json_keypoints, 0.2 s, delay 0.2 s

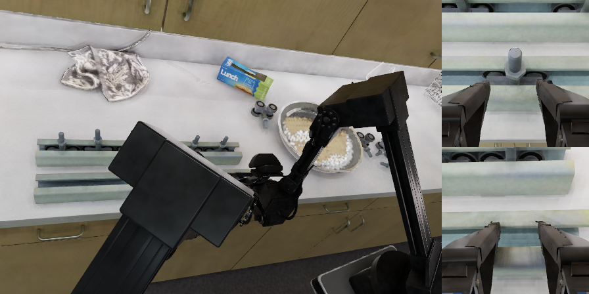R 388 -211 50, 83 -12 -54, -15 -99 0, 33. L 390 -30 77, 81 -12 -58, -16 -99 -1, 40. Camera 29 193 710, 51 -46 -73, -37 -88 30
{"right": {"points": [288.2, -196.3, 114.7, 392.3, -185.2, 50.4, 384.4, -237.4, 50.2]}, "left": {"points": [293.3, -15.4, 146.4, 385.5, -59.4, 76.6, 394.9, 0.0, 77.5]}}

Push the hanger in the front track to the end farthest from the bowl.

{"right": {"points": [281.3, -200.4, 107.6, 382.7, -189.7, 38.9, 374.2, -242.9, 39.1]}, "left": {"points": [321.6, -6.3, 135.0, 414.0, -49.6, 65.2, 423.0, 9.7, 65.9]}}
